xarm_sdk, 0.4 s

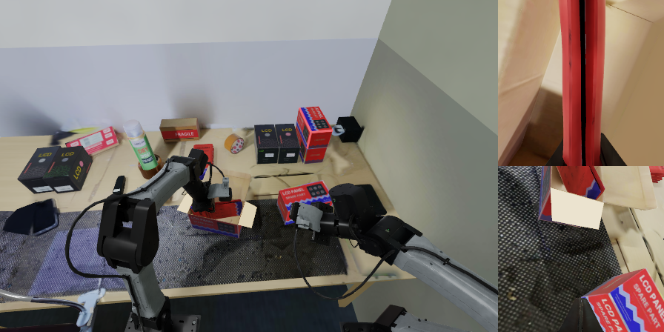R 240 -72 216, 44 63 -64, 88 -19 43, 0. L 352 205 97, 7 -27 -96, -98 -18 -2, 15. Camera -106 49 810, 68 3 -73, 4 -100 -1
right.set_servo_cartesian([240.4, -72.4, 216.0, 146.1, -39.9, 101.2])
right.set_gripper_position(0)
left.set_servo_cartesian([352.0, 204.7, 96.7, -179.0, -16.3, -80.0])
left.set_gripper_position(128)

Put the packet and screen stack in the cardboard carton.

left.set_servo_cartesian([346.9, 208.0, 75.0, -180.0, -16.6, -79.7])
left.set_gripper_position(0)
